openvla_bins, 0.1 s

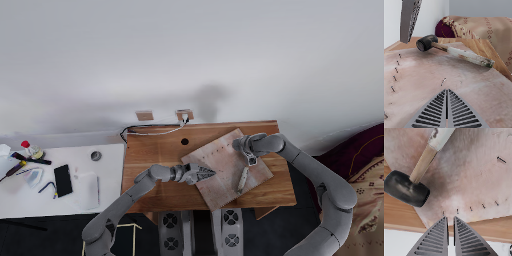R 233 87 1322, -12 5 99, -97 22 -13, 11. L 111 240 1312, 85 9 52, 19 87 -46, 0. Camera 1302, -1 -47 -88

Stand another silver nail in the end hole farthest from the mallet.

128 128 128 128 128 128 25 127 128 128 128 128 128 0
